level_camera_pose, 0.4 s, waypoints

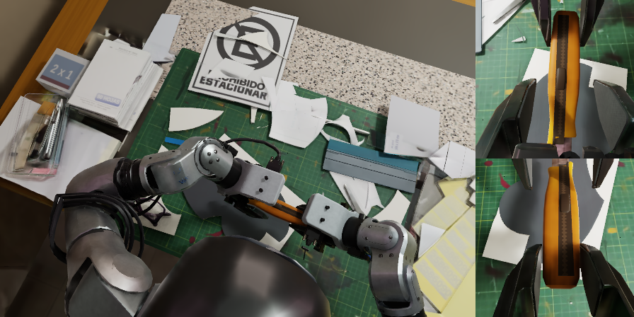R 110 640 83, -66 69 30, 43 2 90, 28. L 56 620 107, 64 71 -30, -43 2 -90, 47. Camera 718, 0 96 29, 100 0 0
R527660271434569530543502590028 L514655277564571470457502410047

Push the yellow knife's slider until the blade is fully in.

R527660271434569530543502590000 L513656277564571470457501410005
